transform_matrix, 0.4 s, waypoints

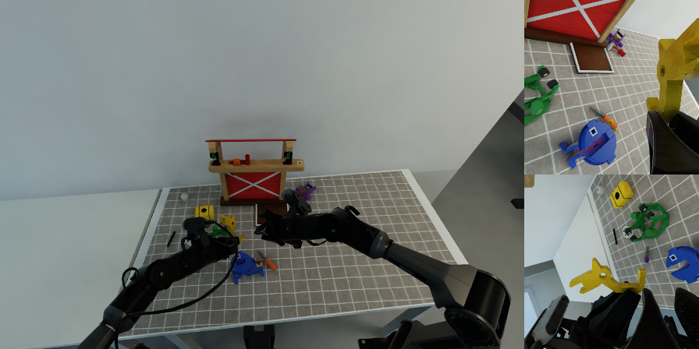R 259 22 255, 30 66 -69, -27 -63 -73, 18. L 254 104 225, 56 -64 -52, -32 -75 58, 12. Camera -101 43 889, 67 -4 -75, -6 -100 0
right matrix: 0.914 -0.267 0.304 0.259 -0.404 -0.634 0.659 0.022 0.017 -0.726 -0.688 0.255; gripper: 0.018
left matrix: 0.764 -0.315 0.563 0.254 0.162 -0.751 -0.640 0.104 0.625 0.580 -0.523 0.225; gripper: 0.012

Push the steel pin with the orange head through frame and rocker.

right matrix: 0.968 0.118 0.223 0.243 0.010 -0.901 0.434 0.004 0.252 -0.418 -0.873 0.172; gripper: 0.025
left matrix: 0.798 -0.287 0.530 0.268 -0.153 -0.947 -0.282 0.207 0.583 0.144 -0.800 0.173; gripper: 0.000
